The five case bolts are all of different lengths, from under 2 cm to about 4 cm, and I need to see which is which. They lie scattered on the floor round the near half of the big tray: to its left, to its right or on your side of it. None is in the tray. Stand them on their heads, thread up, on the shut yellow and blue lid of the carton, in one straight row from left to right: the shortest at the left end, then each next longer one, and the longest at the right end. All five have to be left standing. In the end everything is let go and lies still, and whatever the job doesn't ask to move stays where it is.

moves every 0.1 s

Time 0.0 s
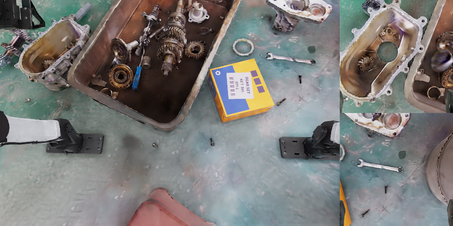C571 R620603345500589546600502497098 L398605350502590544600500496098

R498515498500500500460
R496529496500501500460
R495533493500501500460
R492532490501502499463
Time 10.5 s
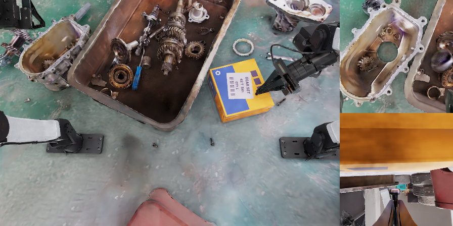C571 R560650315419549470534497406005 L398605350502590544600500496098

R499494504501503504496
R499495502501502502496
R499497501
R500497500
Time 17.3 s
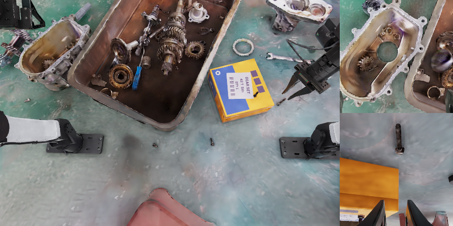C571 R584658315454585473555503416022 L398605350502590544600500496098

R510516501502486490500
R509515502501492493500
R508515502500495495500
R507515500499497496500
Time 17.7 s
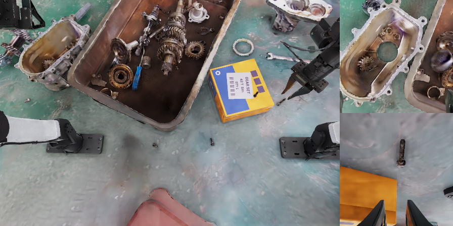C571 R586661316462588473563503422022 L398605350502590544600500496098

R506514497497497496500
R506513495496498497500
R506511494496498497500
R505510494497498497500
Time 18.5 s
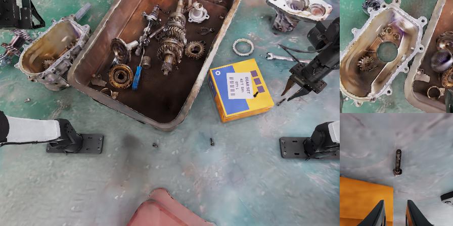C571 R587664316464588470564500423022 L398605350502590544600500496098

R502502498
hold
hold
hold
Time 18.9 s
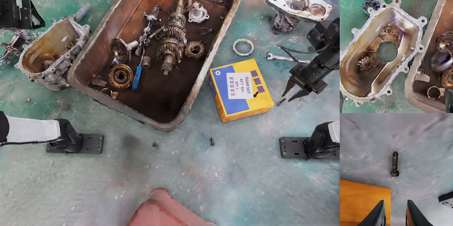C571 R587664315465589469565499424022 L398605350502590544600500496098

hold
R501509501
R503516502500501501500
R503515500
R503512500
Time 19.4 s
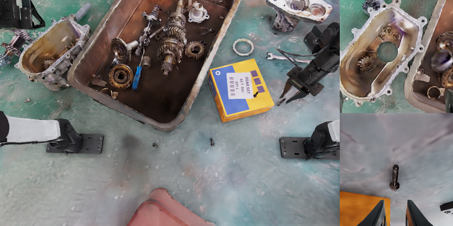C571 R587668315465589469565499424022 L398605350502590544600500496098

R504511503
R504511503
R504509501
R504507501
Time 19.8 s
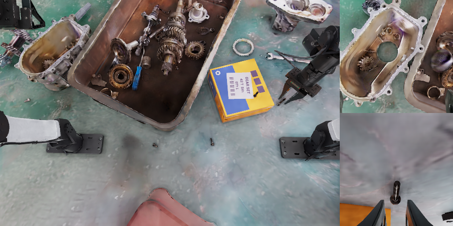C571 R588672316465588469565499424022 L398605350502590544600500496098

R503506501
R503505501
R503504501
R503503501
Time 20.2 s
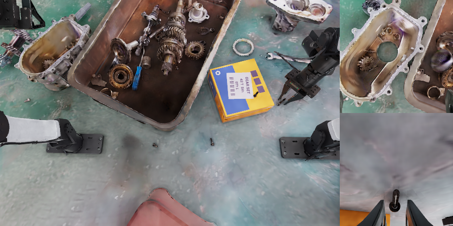C571 R588674316465588469566499424022 L398605350502590544600500496098

R503502502
R502502501
R502503501
R502504501
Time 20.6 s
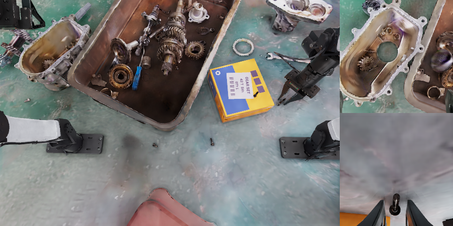C571 R588675316465588469566499424022 L398605350502590544600500496098

R502503501
R502501501
R502501501
R502501501
R502501501
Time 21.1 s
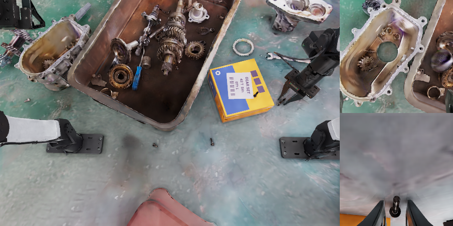C571 R588675316464588469565500424022 L398605350502590544600500496098

hold
hold
hold
hold
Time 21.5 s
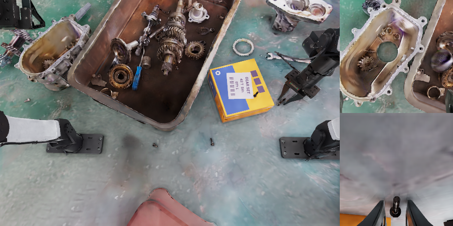C571 R588675316464588469565500424022 L398605350502590544600500496098

R502501500500501499478
R502501500500501499478
R501501500500500499495
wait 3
R501493500
R501486500
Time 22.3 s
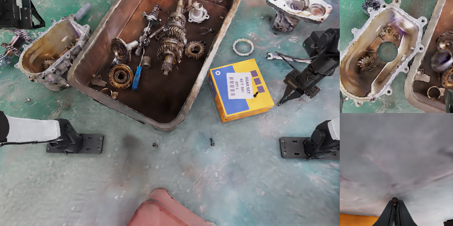C571 R589675316464588468564499423005 L398605350502590544600500496098

R500474503509497496496
R499462508518493495496
R497453512525491494496
R494452511525489493496
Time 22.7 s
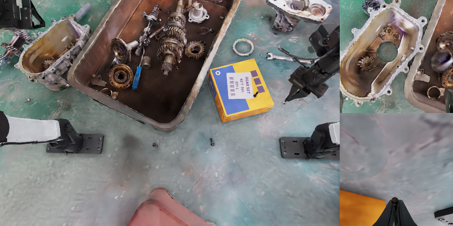C571 R590665316471593479570505428005 L398605350502590544600500496098

R492453510525489492496
R491453509525490492496
R488453508525490492496
R486453507524491492496
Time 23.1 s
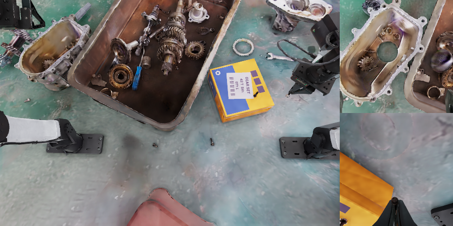C571 R586653317481598499580515442005 L398605350502590544600500496098

R482455506524491493496
R479457505525492493496
R481466503525493493496
R484472503525494493496
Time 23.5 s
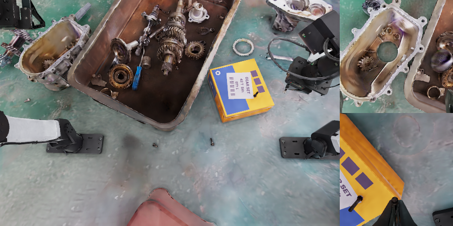C571 R579644316489598519590518459005 L398605350502590544600500496098

R487478505526495494496
R488481504526495494496
R491487502526495494496
R493492501525495493496
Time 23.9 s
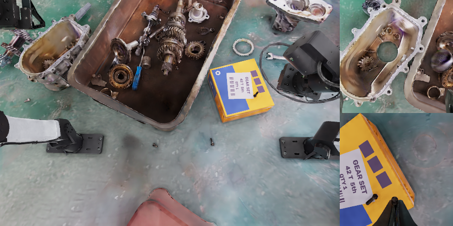C571 R573640316492591541595519476005 L398605350502590544600500496098

R495494502525495493496
R495494502526495494496
R496495502526494494496
R497494503527494495496
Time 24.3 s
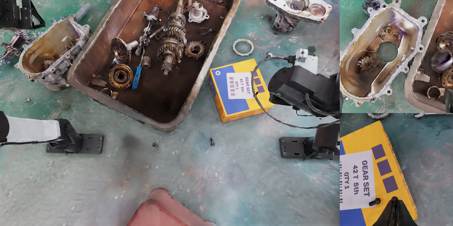C571 R570642316494580560599514491005 L398605350502590544600500496098

R498494504527493495496
R499494504527493495496
R501492504520496497496
R501492504520495497496
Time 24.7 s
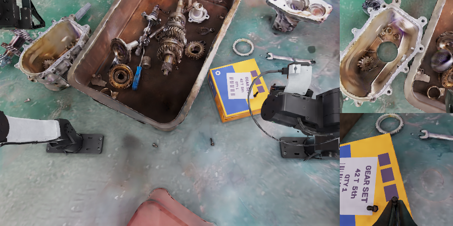C571 R569644316493565576600507503005 L398605350502590544600500496098

R498492503522493498496
R499496502523491496496
R500495502523491495496
R501492502517494496496
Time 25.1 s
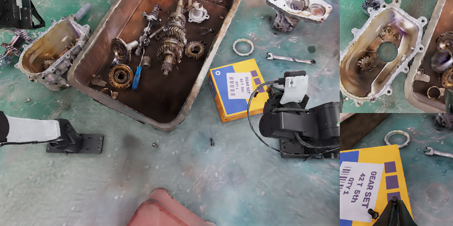C571 R568646316488550586599501513005 L398605350502590544600500496098

R502490502511497497496
R500489501507498500496
R499492500504498501496
R499493499503498501496
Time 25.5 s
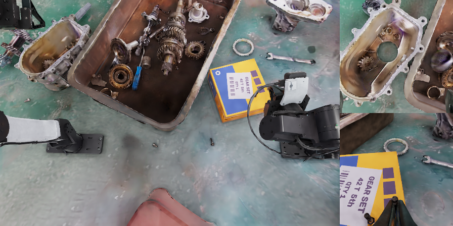C571 R568644317488545589599498514005 L398605350502590544600500496098

R499494499
R499495499
R500497499
hold
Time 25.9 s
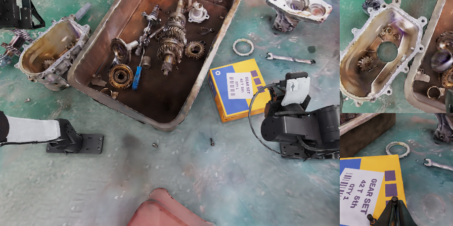C571 R568643317487543589599499515005 L398605350502590544600500496098

hold
hold
hold
R500510499
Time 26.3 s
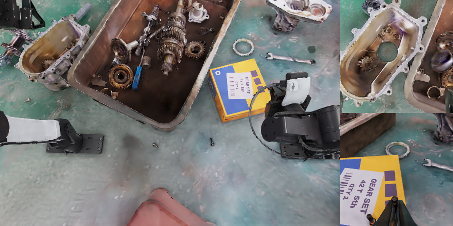C571 R568643317487543589599498515005 L398605350502590544600500496098

R501518499
R501518499
R501517499
R500515499
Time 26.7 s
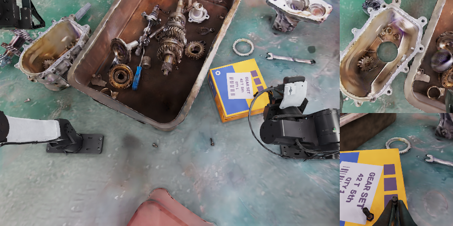C571 R568647316486543589599499516005 L398605350502590544600500496098

R501515499
R501512500
R501510500
R500510500
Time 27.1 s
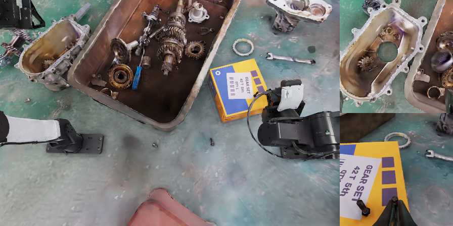C571 R569652316486543589599498516005 L398605350502590544600500496098

R500510500
R500509500
R501508500
R501506500
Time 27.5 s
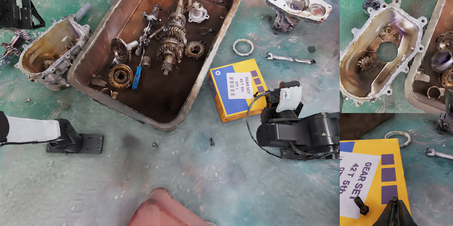C571 R569653316486542590599498516005 L398605350502590544600500496098

R501506499
R501506499
R501506499
R501506499
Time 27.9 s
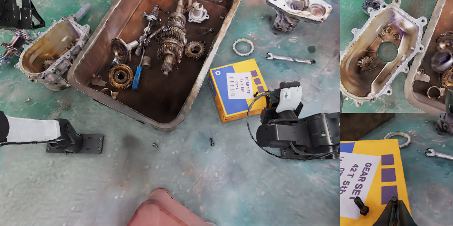C571 R569653316487542590599498516005 L398605350502590544600500496098

R501506499
R500505499
R500504499
R500502500498500500518
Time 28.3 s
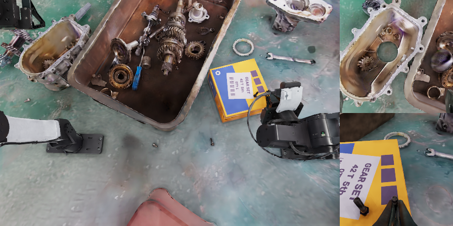C571 R569654316487541590599499515007 L398605350502590544600500496098

R500500500498500500518
R500500500498500500513
R499498500
R499497500
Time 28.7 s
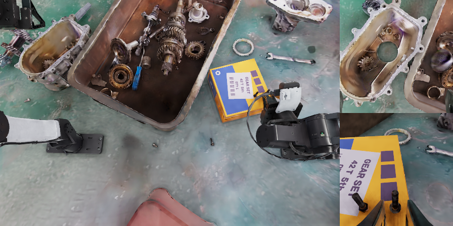C571 R569655316486543589599499516022 L398605350502590544600500496098

R499497500
R499497500
R499496501
R498496501
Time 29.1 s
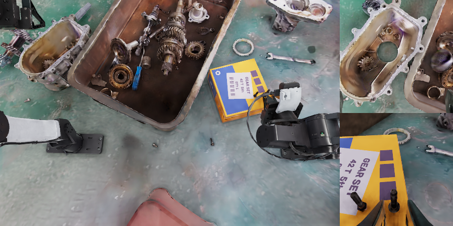C571 R569655316487543589599498516022 L398605350502590544600500496098

R498496500
R498496500
R498496501
R497496501
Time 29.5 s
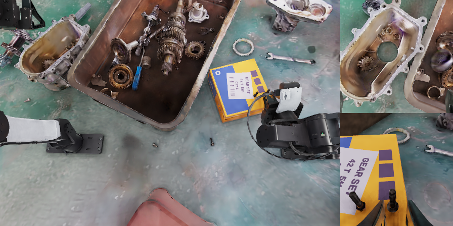C571 R569655316487543589599498516022 L398605350502590544600500496098

R497496500
R497497500
R498499500
R500500500
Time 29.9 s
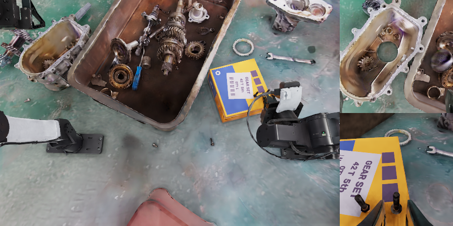C571 R569654316486543589599499516022 L398605350502590544600500496098

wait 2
R500491500
R500481500
R499471500
R498466501
